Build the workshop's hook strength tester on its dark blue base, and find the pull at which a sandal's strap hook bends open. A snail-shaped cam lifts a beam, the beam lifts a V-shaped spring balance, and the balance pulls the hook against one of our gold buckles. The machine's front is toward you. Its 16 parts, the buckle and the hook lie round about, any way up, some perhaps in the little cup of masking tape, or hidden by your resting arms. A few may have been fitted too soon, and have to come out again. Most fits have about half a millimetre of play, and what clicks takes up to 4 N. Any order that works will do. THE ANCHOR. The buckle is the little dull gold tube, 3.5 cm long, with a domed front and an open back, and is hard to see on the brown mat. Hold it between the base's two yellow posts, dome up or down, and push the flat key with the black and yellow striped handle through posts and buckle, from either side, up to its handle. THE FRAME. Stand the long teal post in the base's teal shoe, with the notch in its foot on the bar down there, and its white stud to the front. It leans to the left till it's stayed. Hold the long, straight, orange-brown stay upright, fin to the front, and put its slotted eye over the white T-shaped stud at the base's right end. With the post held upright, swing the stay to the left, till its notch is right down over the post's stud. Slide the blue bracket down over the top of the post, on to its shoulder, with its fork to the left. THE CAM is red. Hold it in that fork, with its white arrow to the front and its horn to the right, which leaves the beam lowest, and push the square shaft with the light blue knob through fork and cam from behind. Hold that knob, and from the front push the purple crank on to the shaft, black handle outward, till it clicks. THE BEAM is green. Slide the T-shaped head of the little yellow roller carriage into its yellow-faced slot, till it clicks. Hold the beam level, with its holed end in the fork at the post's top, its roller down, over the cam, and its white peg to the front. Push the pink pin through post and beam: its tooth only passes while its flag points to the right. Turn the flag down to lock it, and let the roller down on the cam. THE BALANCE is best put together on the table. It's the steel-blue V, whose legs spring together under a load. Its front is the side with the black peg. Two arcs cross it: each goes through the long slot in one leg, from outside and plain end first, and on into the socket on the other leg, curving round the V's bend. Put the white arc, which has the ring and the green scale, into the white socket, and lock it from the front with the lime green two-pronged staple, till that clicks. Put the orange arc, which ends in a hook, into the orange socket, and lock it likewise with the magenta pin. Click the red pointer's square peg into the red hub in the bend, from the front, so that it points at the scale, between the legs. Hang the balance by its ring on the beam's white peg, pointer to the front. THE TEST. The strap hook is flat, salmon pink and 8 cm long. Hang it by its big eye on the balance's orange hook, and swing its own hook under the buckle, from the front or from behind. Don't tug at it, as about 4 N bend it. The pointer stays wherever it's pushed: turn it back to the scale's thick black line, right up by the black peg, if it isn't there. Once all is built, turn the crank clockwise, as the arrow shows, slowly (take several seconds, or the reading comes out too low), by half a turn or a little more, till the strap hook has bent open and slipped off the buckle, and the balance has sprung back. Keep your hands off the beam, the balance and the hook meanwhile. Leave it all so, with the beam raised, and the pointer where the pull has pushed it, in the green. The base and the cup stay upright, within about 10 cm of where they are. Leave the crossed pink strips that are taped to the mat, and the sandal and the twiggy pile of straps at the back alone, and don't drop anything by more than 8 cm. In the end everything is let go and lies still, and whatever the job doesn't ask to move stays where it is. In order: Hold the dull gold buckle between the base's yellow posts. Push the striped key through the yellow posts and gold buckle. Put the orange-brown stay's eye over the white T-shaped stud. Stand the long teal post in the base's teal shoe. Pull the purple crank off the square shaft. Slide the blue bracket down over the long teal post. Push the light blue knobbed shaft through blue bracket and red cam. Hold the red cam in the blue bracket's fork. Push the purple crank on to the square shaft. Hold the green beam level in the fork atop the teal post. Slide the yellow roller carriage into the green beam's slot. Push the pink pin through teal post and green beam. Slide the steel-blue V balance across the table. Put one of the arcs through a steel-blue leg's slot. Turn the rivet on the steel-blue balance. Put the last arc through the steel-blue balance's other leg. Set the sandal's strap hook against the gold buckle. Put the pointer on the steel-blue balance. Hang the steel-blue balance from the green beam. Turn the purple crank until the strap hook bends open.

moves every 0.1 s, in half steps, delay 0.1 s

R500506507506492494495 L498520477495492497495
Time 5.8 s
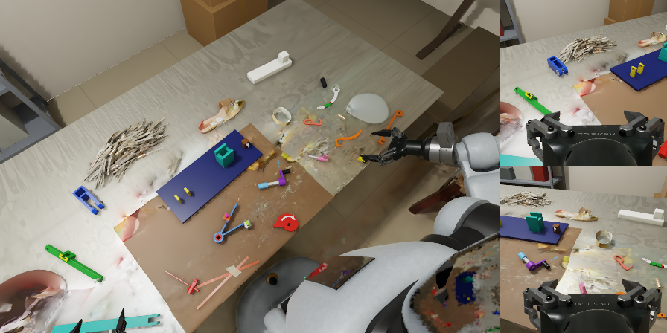C564 R597692366432559543554501584102e653660246 L408691243482557580597499523102e504663148

R502510516514484490495 L499540454490484493495
R502512518514482490500 L500546445488482492500
R504514519514484490486 L499544447488482492482e529476481
R503514521515482488486 L497546446488482492483e527474480
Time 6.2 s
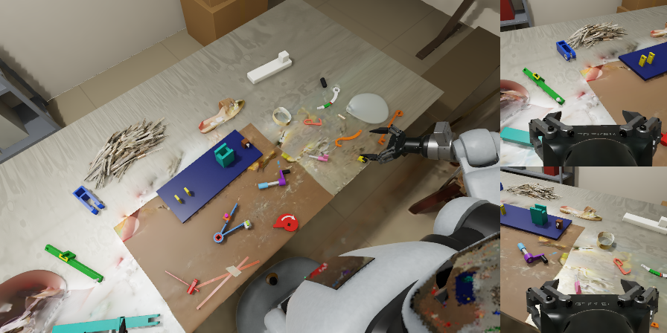C564 R597693369431559541545491589097e656659250 L407698235476563574594497533095e508661147

R502514518514482490490e523482527 L503546447488482492487
R504514519514482490484e525480528 L501548446488482492480
R505518518515484488486 L500548445488482492483
R504516519515484488489 L499546447488482492488e515476484
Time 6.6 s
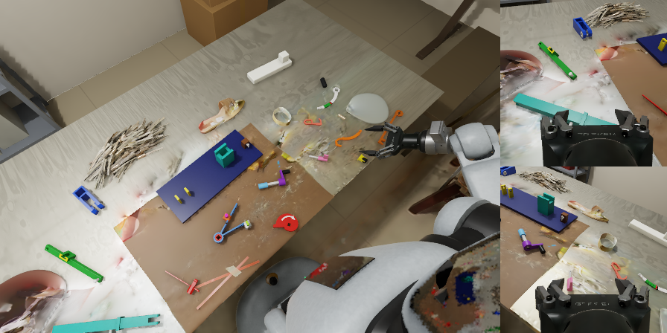C564 R598696373430560539532478592078e659657256 L407707224471570565589496545071e514658145

R502514518514484490483 L500548445488482492480e513472480
R505512522515482488486 L501552443487482491482
R503514521515484488490 L501548446488482492487
R503512521514484490484 L501548446488482492492
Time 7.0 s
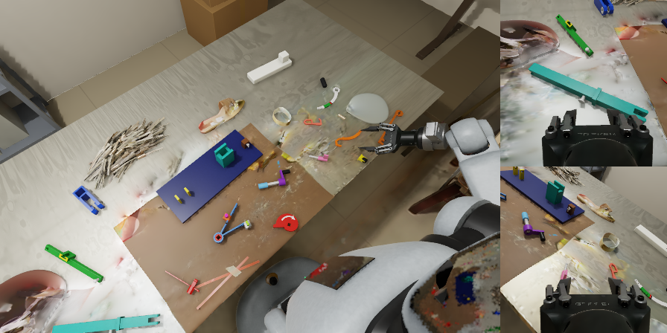C564 R598699376431562537518465592060e662655261 L406717213467577554583496556049e516654143

R503514521514482490486 L501550443487480491495e504480486
R505512522515482488490 L500548445488482492500e490458467
R503512521515484488483 L501548443488484492500
R503512521516482489485 L501552439487482491500
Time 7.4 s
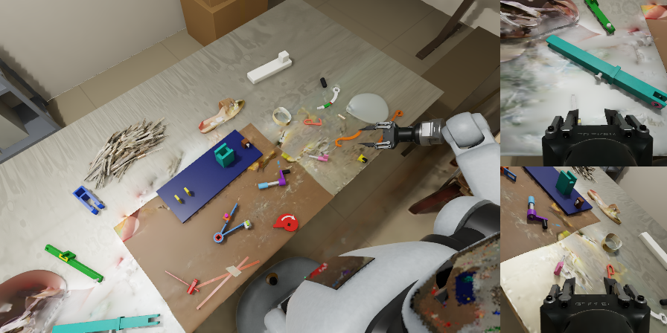C564 R599701380431564534503455589044e663654266 L406726202464583543574497567043e517649139

R503512521515484491490 L502550444488482490500e463432455
R505516525518480488488 L504532464492492495500e468448468
R503518528520476484490 L504512486
R505518532522474484493 L504504498
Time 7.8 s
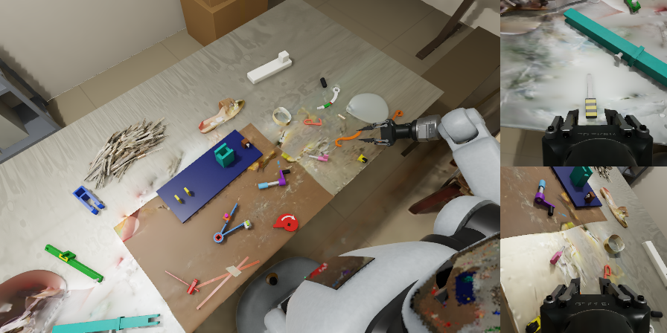C564 R599705384432566533486445582027e664653272 L406733194464587535568499574043e511639132

R504518531522474484500 Le481470485
R505520529520476484500 Le475460479
R504518531521474485500 L503502495
R504518531522474484500e509478537
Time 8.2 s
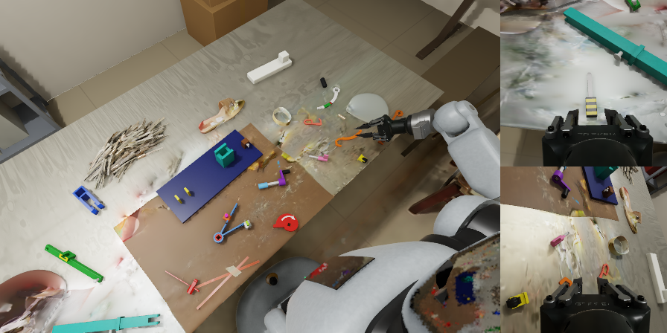C564 R600708390434569531464436567023e665651279 L406733193464587534568499573043e509634130

R505518529522476484500e512472536 Le471460482
R504520527521474482500 Le462446478
R505522525520474484500 L500502496
R504516531521474485500e534418555
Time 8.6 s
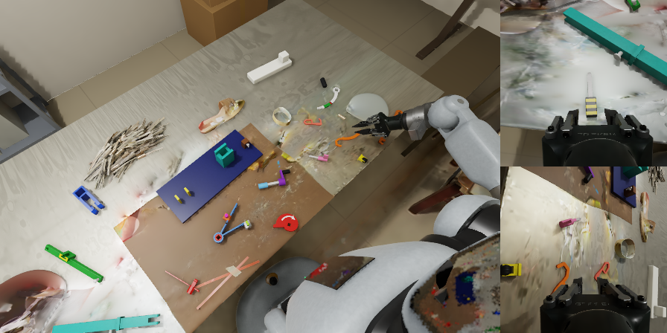C564 R601712395437571530445431548023e667646286 L406733193464587535568499573043e505629128

R509520527521474482500e535402560 Le466456486
R513530520520472480500 Le459444483
R510528521519474481500 L502502494
R507522526521474482500e500460545
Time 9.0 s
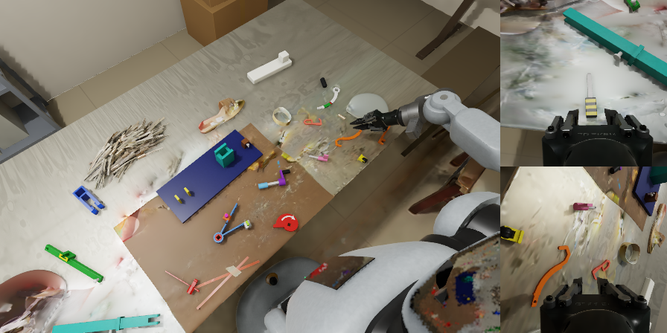C564 R602716401440574530430433524023e671633297 L406733193464587535568499573043e501624126

R504518531522474484500e498456547 Le466458490
R508520529521474482500 Le457448489
R508520529521474482500
R505516532522476484500e492466542
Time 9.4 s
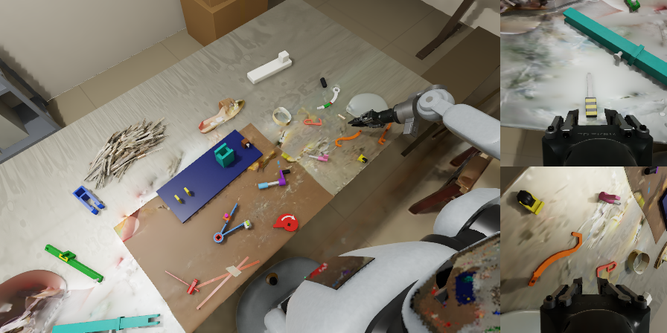C564 R602720407443576530420440499023e670627305 L406733193464587535568499573043e498619125

R505516532522476484500e489464543 Le469464497
R510520528522474481500 Le463458495
R507518530522474484500
R501516532521474485500
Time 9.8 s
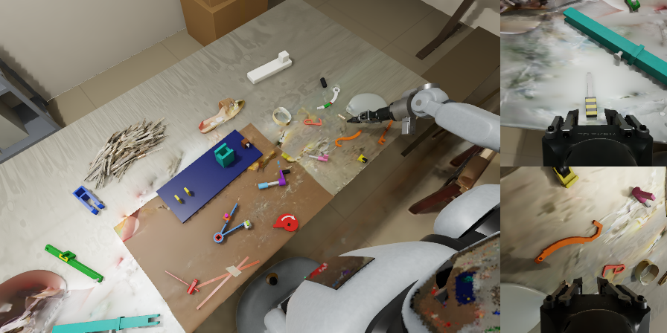C564 R604724412447578533416453474023e668623312 L406733193464587535568499573043e494615125

R503516533521476485500e486508522
R503514533523476486500e487506520 Le472470499
R507516530522474484500 Le469470499
R504516531521476485500
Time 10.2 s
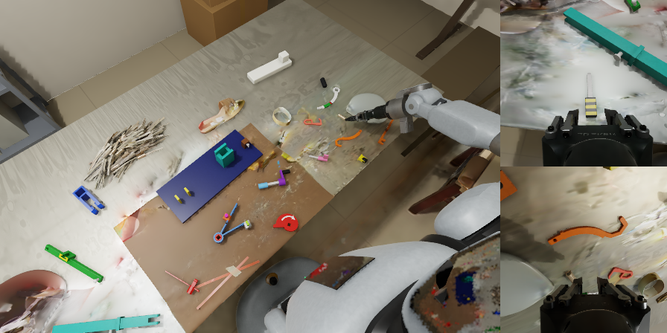C564 R604728418449579535418469451023e665626315 L406733193464587535568499574043e492613125

R501516532521476485500
R502516530521476485500
R503512525518480488500
R502510518513486491500
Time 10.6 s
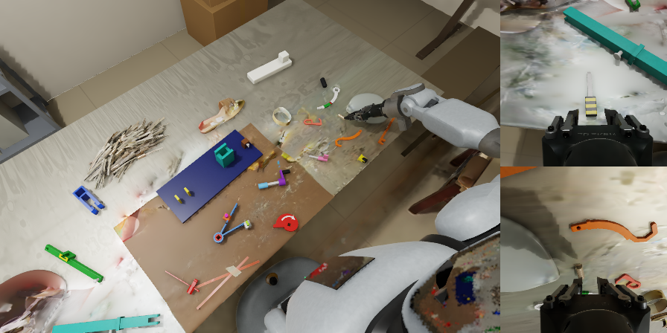C564 R605731424451578538426487434023e663630317 L406733193464587535568499574043e491611125

R501504513508492495500 Le487488501
R501504510507494497500 Le487488501
R501504510508492495500
R501506510506492494500
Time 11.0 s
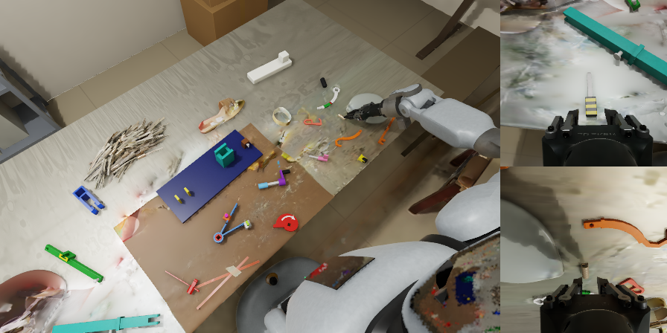C564 R605732426452578540431494428023e661632318 L406733193464587535568499573043e490610125

R501504510506492494500
R501504513508492495500
R502506511508492495500
R501504506504494498500
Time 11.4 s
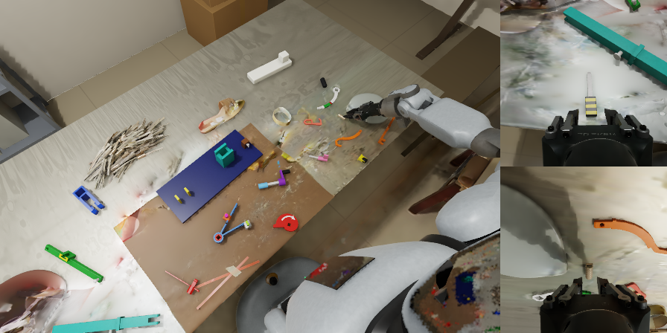C564 R605734428453578541435501424023e660633319 L406733193464587535568499574043e489609125

hold
hold
hold
hold
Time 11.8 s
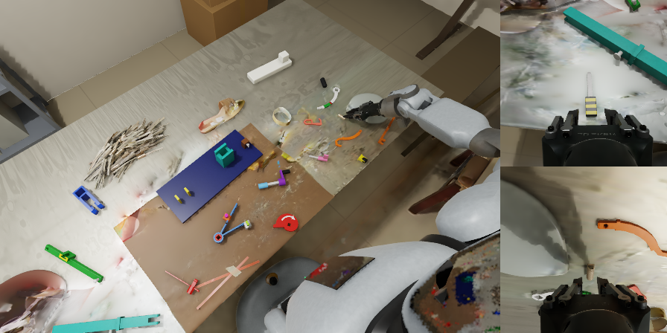C564 R605734429452578541436502423023e659634319 L406733193464587535568499574043e489610125

R490512508496502495500 L496514507498498499500
R480524513492502490500 L490528512
R474522514496502495500 L489528514
R482516512 L491524506
R497514508 L492514505e478500505
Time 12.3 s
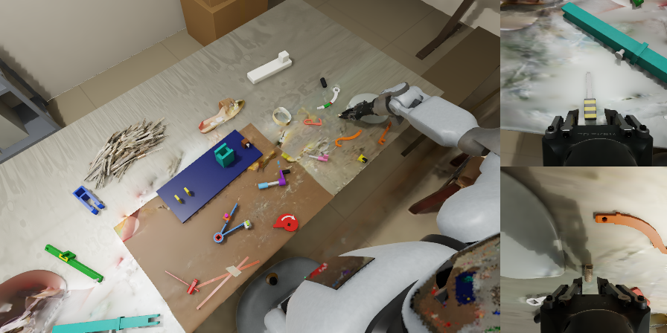C564 R602738431456581539436502423023e656638322 L405738195465587534567499574043e486613126

R498508506 L493508503e479494503
R500504504 L497504501
R498502503 L499506497
R497502501498500499477 L498502499501500498460
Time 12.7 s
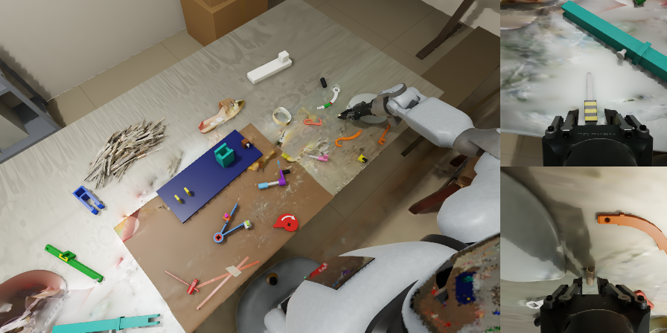C564 R602739432456581539435502424023e654639322 L404739196464587534567499574043e483613126

R500500500498500499477 L497500501501500498460
R500500500500500500486 L499500502500500500469
R502500501500500500488 L499500502500500500482
R502500501500500500488 L499498502500500500482
